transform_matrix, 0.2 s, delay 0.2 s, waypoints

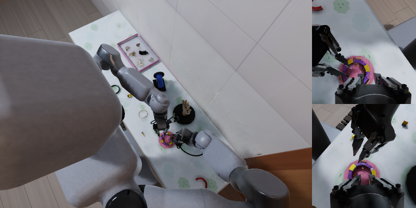R 293 -57 74, -27 44 -86, 85 52 0, 16. L 252 -22 76, -16 -33 -93, -88 47 -2, 22. Camera 107 -174 1105, 21 31 -93, 83 -56 0
right matrix: -0.443 0.855 -0.271 0.293 0.732 0.519 0.442 -0.057 0.518 -0.003 -0.855 0.074; gripper: 0.016
left matrix: -0.445 -0.881 -0.162 0.252 -0.816 0.473 -0.333 -0.022 0.370 -0.016 -0.929 0.076; gripper: 0.022

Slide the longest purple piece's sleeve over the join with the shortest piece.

right matrix: -0.450 0.835 -0.318 0.315 0.683 0.551 0.480 -0.053 0.576 -0.001 -0.818 0.070
left matrix: -0.563 -0.809 -0.168 0.257 -0.773 0.587 -0.240 -0.018 0.293 -0.005 -0.956 0.074
